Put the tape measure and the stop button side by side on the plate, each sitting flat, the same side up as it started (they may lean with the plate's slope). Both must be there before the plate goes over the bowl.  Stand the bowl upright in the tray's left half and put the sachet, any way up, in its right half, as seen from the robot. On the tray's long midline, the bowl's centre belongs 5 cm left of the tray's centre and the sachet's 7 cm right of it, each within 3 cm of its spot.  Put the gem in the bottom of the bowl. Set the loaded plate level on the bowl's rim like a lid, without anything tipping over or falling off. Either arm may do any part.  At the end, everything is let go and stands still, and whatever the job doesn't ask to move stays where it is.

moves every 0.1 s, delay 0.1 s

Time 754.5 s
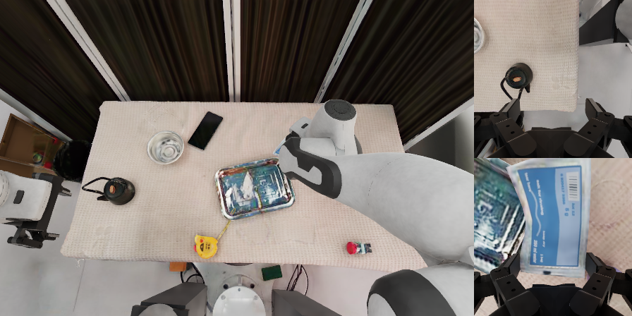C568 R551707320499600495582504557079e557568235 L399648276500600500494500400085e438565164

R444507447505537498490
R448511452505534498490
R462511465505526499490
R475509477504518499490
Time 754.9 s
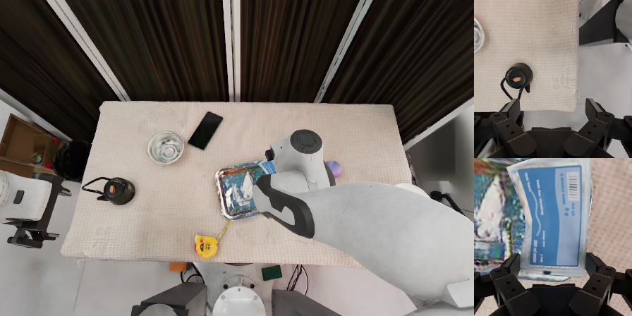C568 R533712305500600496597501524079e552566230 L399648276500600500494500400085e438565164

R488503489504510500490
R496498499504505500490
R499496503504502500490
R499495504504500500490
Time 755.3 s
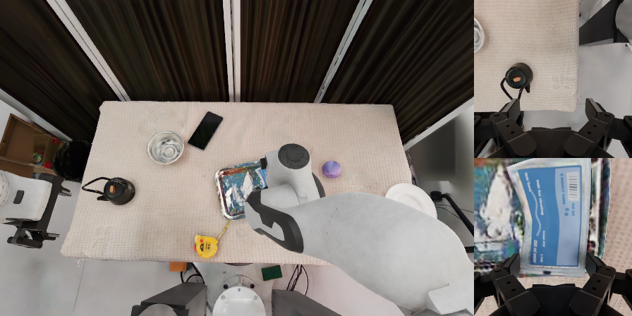C568 R531714301500600496599500516079e550566229 L399648276500600500494500400085e438565164

R499495504504499500490
R498495504504499501490
R498495504504499500490
R498495503504499500490
R498495503504499500490
R498495503503499500490
R498495503503499500490
R498495503503499500490
R498495503503499500490
R498495503503499500490
R499495502503499501490
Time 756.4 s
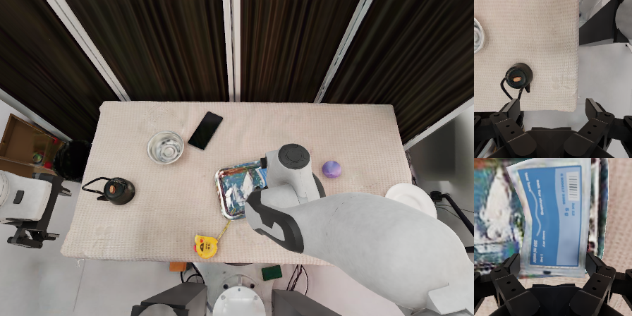C568 R531714302501600498599500515079e550565229 L399648276500600500494500400085e438565164

R499496501
R499497499
R499498499
R499498499
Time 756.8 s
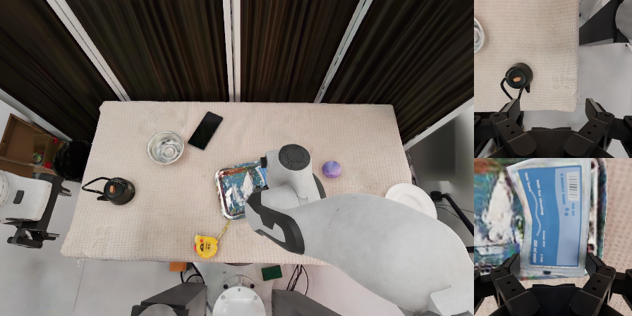C568 R530713303500600499599500516079e550565228 L399648276500600500494500400085e438565164

R499498499
R499498499
R499498499
R499498499
R499499499
R499499499
hold
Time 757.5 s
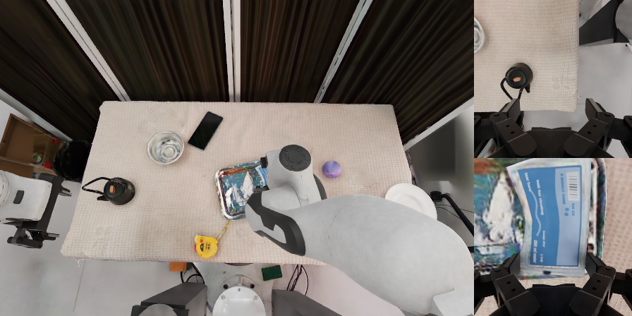C568 R530712302500600500599500516079e550565228 L399648276500600500494500400085e438565164

hold
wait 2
R499508503501500500490
R498516506503501501490
R498523506
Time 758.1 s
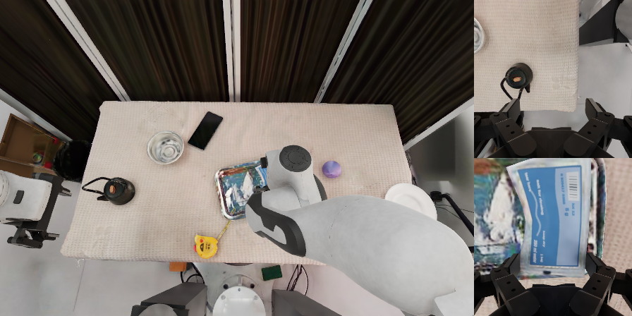C568 R530712303500600501599500516079e550565229 L399648276500600500494500400085e438565164

R499530504
R500531503
R500530504
R500522505
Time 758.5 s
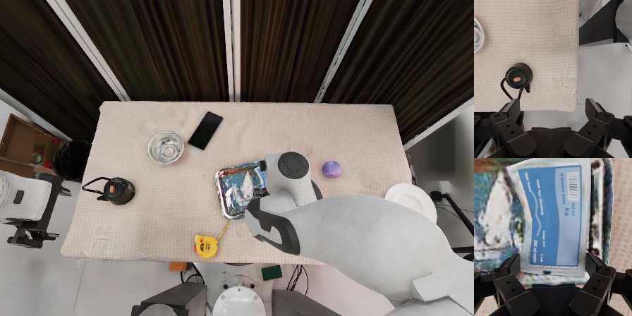C568 R530719302500600503599500516079e549567232 L399648276500600500494500400085e438565164

R500515506
R500510508
R499507508
R499507508499502501514
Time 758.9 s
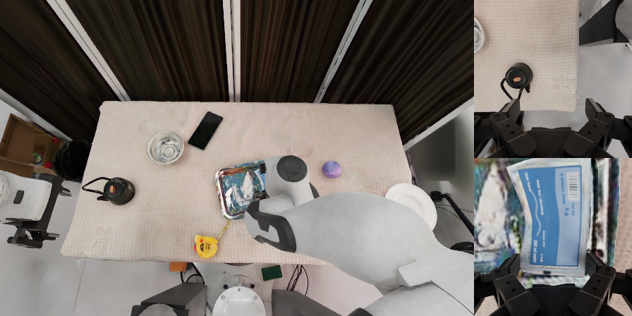C568 R530721302500600503599499516079e548569234 L399648276500600500494500400085e438565164

R499507508499501501506
R499507508499501501506
R499507508
R499507508
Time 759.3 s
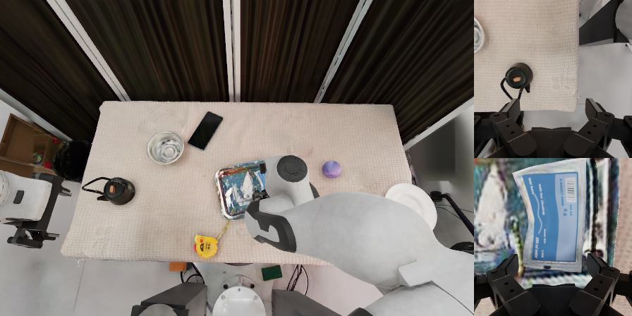C568 R530721302500600503599499516085e548569234 L399648276500600500494500400085e438565164

R499507508
R499507507
R500506505
R500505502
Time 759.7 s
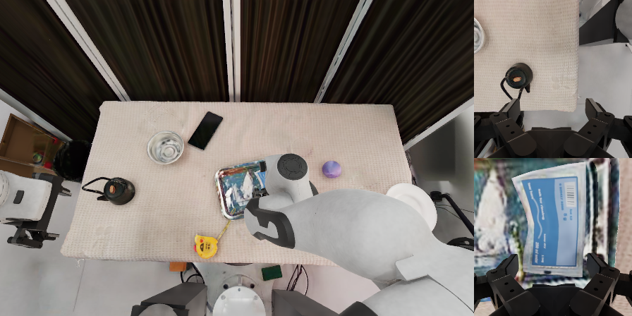C568 R530722304499600503599500515085e548570235 L399648276500600500494500400085e438565164

R500502500
R500500496498499499500
R501497492497499499500
R501497492497499499500
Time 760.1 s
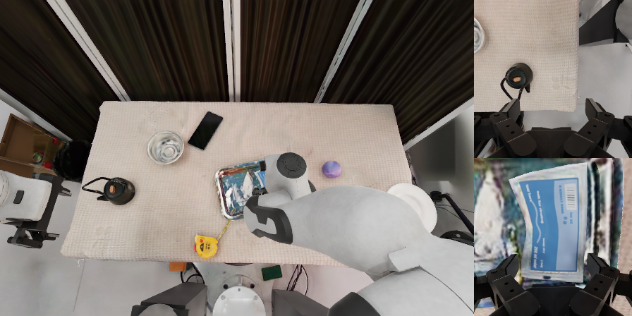C568 R530723304499600502599500515085e547571237 L399648276500600500494500400085e438565164

R501496493
R501496494
R501496494
R501496495
R501496495
R501496495
R501496495
R501496495
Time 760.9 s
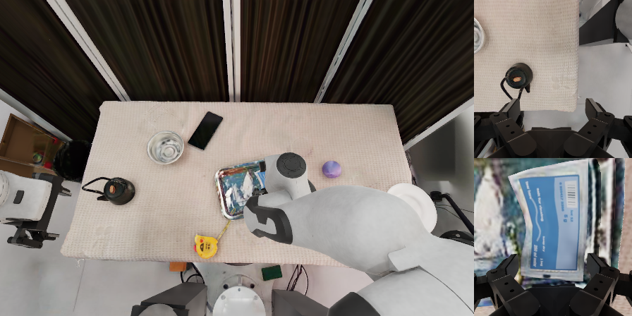C568 R530723303500600501599500515085e547571237 L399648276500600500494500400085e438565164

R501495496
R500495497
R500495498
R500495498
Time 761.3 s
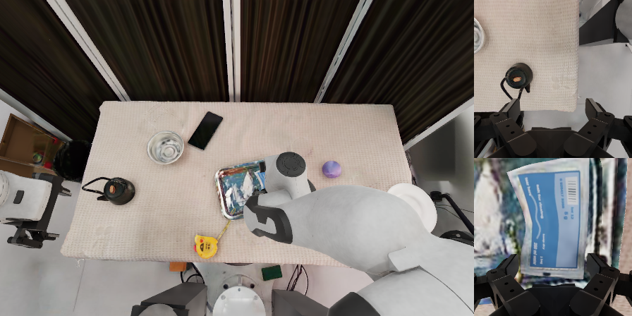C568 R530724303500600500599500515085e547571237 L399648276500600500494500400085e438565164

R500495498
R500495498
R500495498
R500496498
R501497498
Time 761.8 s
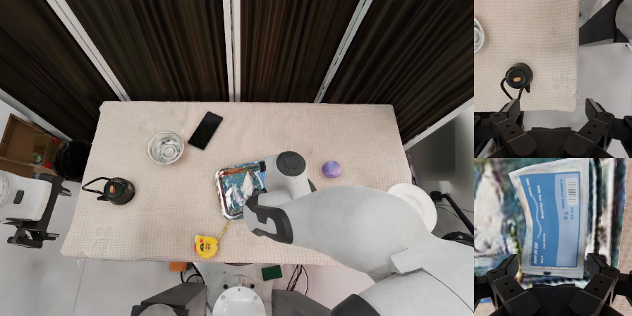C568 R530723303500600500599500515085e547570236 L399648276500600500494500400085e438565164

R501499497
R502500497
R502501497
R502501497
R502501497
R502501497
R502501497
R502501497
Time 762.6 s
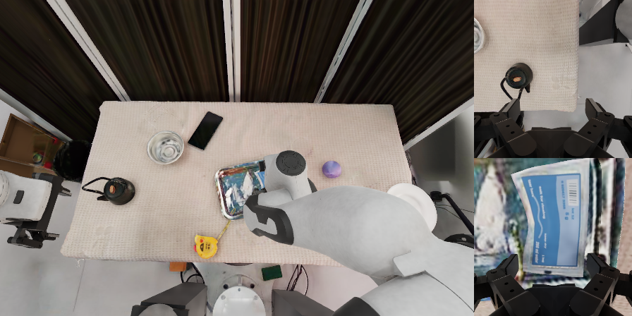C568 R530722303500600499599500516085e548570236 L399648276500600500494500400085e438565164

R501500498
hold
hold
hold
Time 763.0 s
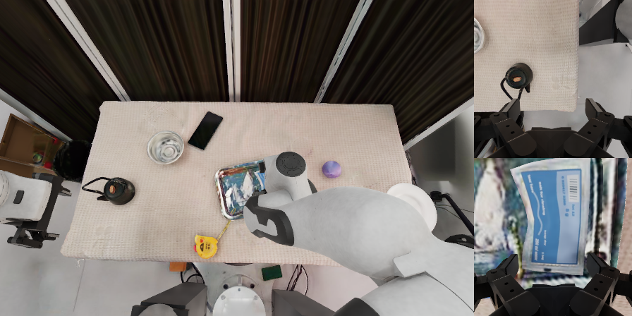C568 R530722302500600499599500517085e548570235 L399648276500600500494500400085e438565164

hold
hold
hold
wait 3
R501489498500500500500
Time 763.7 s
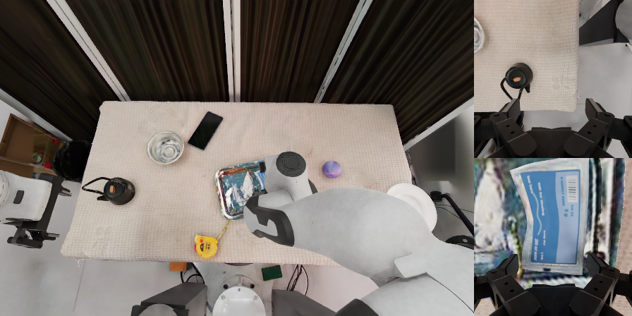C568 R530722302500600499599500516085e548569235 L399648276500600500494500400085e438565164

R502478495498499499500
R488460500498503500500
R474446505498508502500
R450447514499515504500
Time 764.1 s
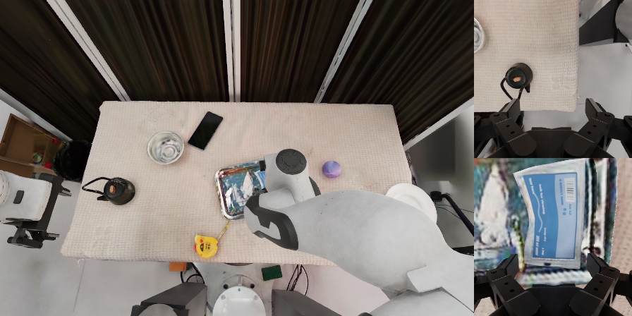C568 R528715302500600499599500513085e549567231 L399648276500600500494500400085e438565164

R433454522499521505500
R421469528498525506460
R413483531498527508460
R411494534498528508464
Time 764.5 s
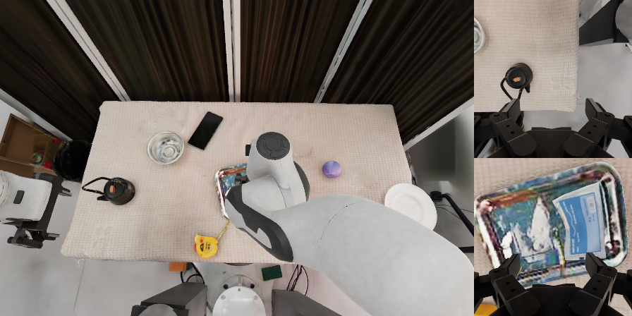C568 R509700308495600502599505491072e547565225 L399648276500600500494500400085e438565164

R410503537498528508473
R409509539498529508482
R408512540498529508491
R407515541499529508500
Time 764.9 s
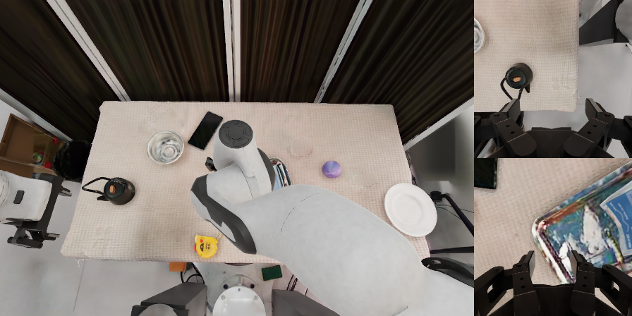C568 R484697317489599507592512464045e539569230 L399648276500600500494500400085e438565164

R406516542500529508500
R409519542501528507500
R413521543502527506500
R430523538501522505500
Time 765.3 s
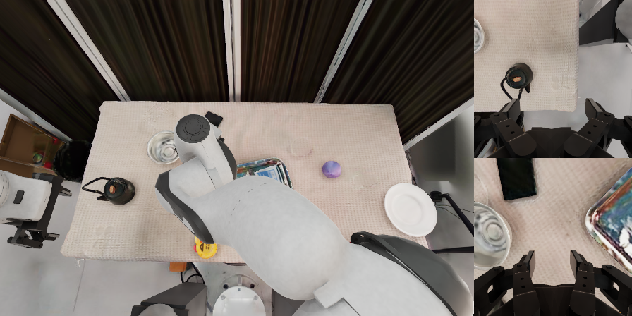C568 R459698326486598513578520440045e527578235 L399648276500600500494500400085e438565164

R446523532501516504500
R468520524500510502500
R483515519499506501500
R491511514498503501500
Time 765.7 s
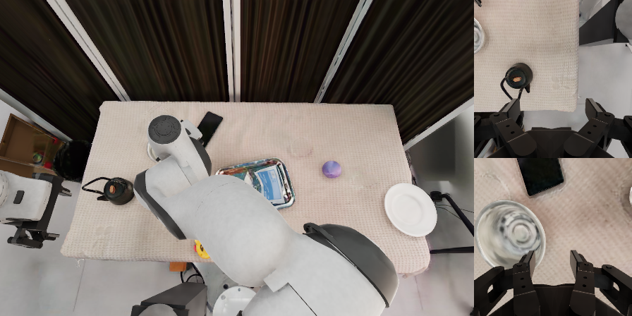C568 R447702331485597517569523431045e520586238 L399648276500600500494500400085e438565164

R494508511
R494507507
R494507506
R494508505
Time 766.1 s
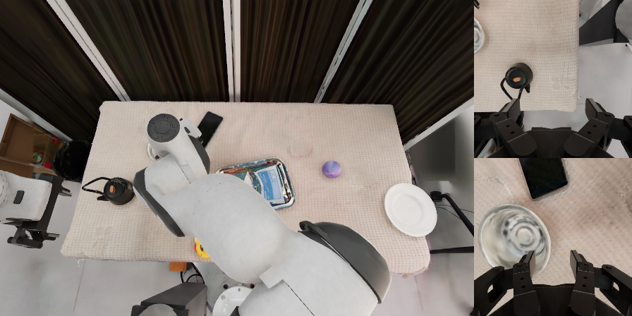C568 R447702333485597518568523431045e519588239 L399648276500600500494500400085e438565164

R494509505
R494509505
R494509505
R494509505
R494509505
R494507505
R496505505
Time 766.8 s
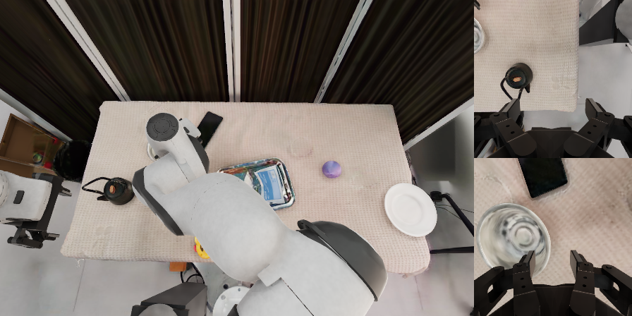C568 R446704333485598516568522430045e518589240 L399648276500600500494500400085e438565164

R497502504
R498500502
R499498501
R499498501
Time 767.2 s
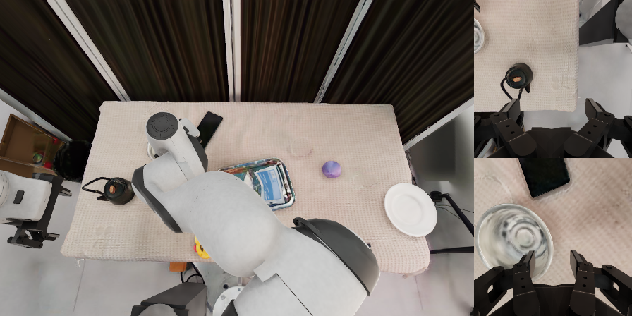C568 R446705334485598516568522430045e517591240 L399648276500600500494500400085e438565164

R499498500
R499498500
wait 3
R499508506500500501500
R499519511501500502500
R498525512
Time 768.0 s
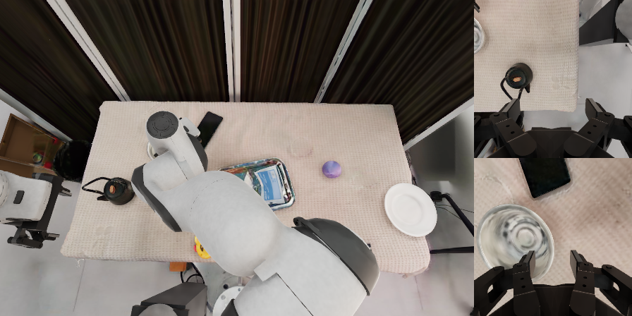C568 R446706335485598516567522429045e517592241 L399648276500600500494500400085e438565164

R496528511
R493525510502499502500
R491520508502498502500
R491512505502498502500
